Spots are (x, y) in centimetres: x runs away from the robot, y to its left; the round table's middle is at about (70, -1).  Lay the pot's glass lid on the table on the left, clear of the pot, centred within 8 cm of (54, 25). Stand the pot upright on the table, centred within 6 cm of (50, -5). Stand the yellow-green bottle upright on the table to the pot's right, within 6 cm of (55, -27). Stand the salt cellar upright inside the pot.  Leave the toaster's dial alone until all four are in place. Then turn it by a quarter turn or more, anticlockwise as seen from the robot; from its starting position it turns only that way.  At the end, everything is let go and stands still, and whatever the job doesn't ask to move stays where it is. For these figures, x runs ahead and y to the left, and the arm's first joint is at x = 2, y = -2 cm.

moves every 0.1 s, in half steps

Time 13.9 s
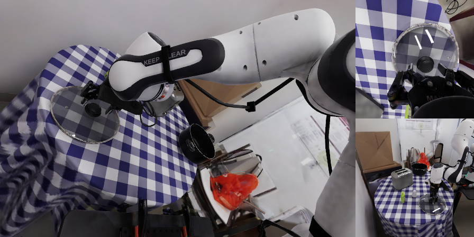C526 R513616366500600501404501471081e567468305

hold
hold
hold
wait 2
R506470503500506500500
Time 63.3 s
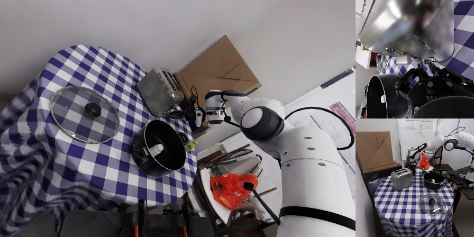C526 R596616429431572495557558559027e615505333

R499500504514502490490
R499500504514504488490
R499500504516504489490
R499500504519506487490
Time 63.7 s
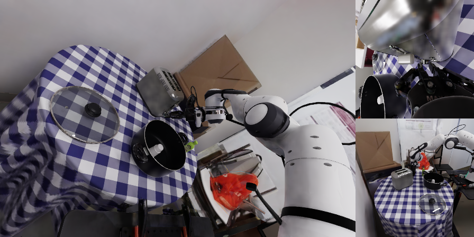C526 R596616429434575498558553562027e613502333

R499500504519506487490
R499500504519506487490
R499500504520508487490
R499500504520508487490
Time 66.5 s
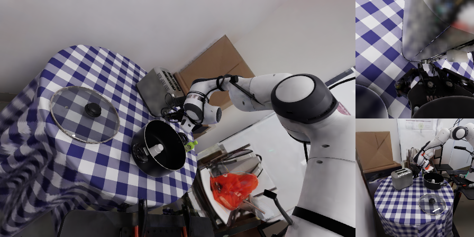C526 R598616431480584551566473570027e599483327

R487498514
R487498514
R487498514
R487498514
R487498514
R487498514
R487498514
R493498507502504502516
R500500502502504502516
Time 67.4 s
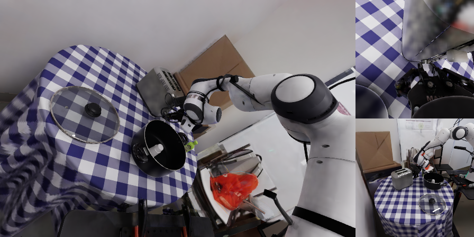C526 R597616431480584551566473570030e599483327

R500500502502504502516
R502502498502502500510
R511506494
R514508492
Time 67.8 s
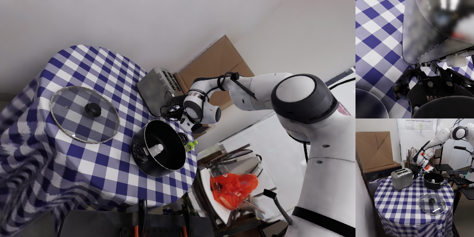C526 R596615432479583552567473569043e599483327

R516508491491502507500
R514508488481502515500
R513508486474502522500
R510508475467502525500
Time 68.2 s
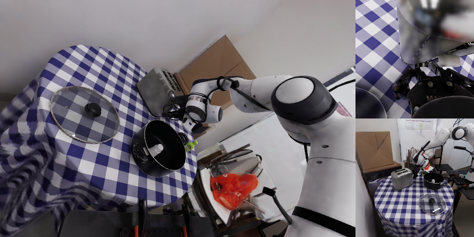C526 R597616434473584548568481571043e601483327

R509508471465502526500
R508504467463502526500
R505502470463502526500
R502498476463502526500
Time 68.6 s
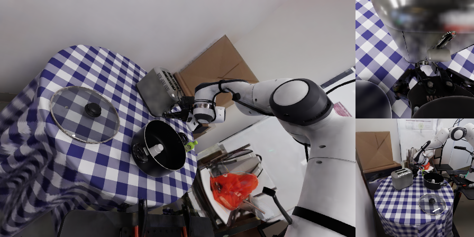C526 R597616432461585536569501573043e603484327

R502500478463502526500
R503504480463502526500
R505510483463502526500
R507514485461502526500
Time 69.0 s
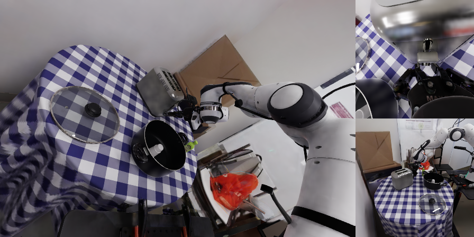C526 R595614431448582524567521572043e607486328

R504516487459502523500
R504516489458500521500
R504516490456500519500
R504516490455498516500
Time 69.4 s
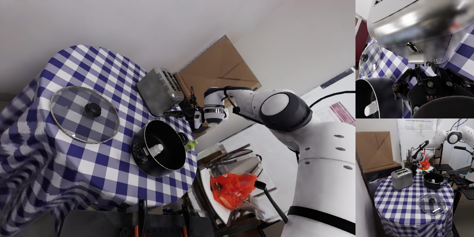C526 R595614431437577512562540568043e611492330

R505514493455498516500
R505514493455496516500
R505514495464498510500
R507516495473500503500
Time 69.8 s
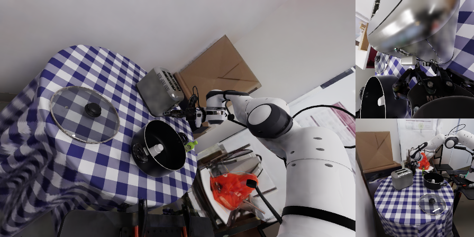C526 R595614431429571500555556562043e616502333

R505516495480500497500
R502512490483500495500
R500510490485500493500
R500508490485500493500
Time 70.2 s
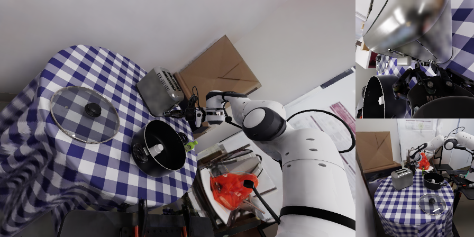C526 R595615431429571497555558561043e617506333

R500508490487502496500
R500506490490502496500
R501506492494502497500
R501504494
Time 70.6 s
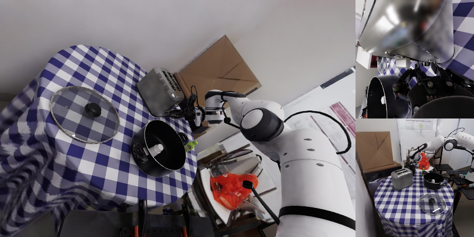C526 R595616430430571494556559558043e617508333

R503500494
R507500497
R507498497
R507498497
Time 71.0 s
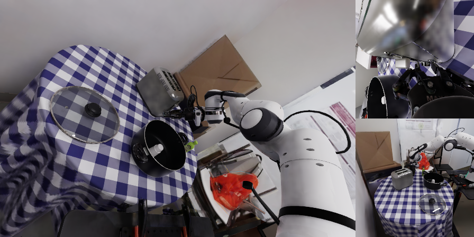C526 R595616430431572494557559557043e616508333

R505498497
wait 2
R498498498
R498498498
R498498498
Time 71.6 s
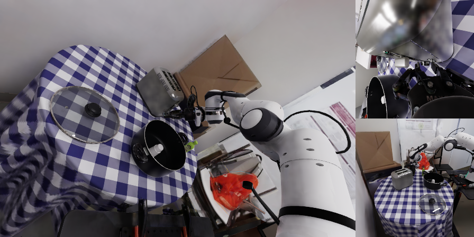C526 R595616430431572494557559557043e616508333

R498498498500500500460
R498498498500500500460
R498496498500500500460
R500496498500500500469
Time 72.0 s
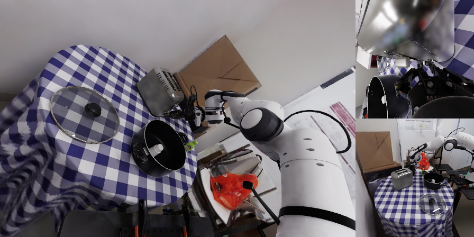C526 R595616430431572494557560557028e616507333

R502498500502500500472
R502498500502500500472
R502498500502500500472
hold
hold
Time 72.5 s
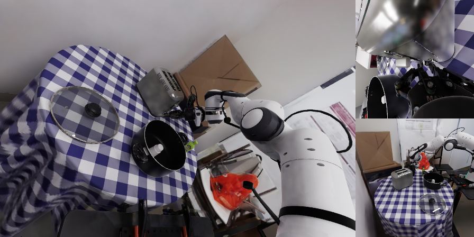C526 R595616430431572494557559557028e616507333

hold
hold
R502496500504500499490
R504496499507500497490
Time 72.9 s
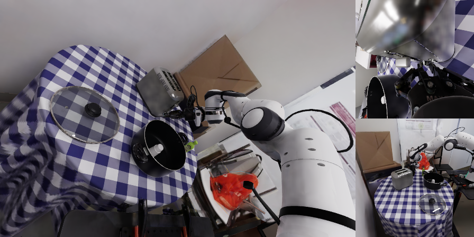C526 R595616430431572494557559558028e616506333

R504496499509500493490
R504496499511500494490
R504496499514502492490
R504496499516502493490
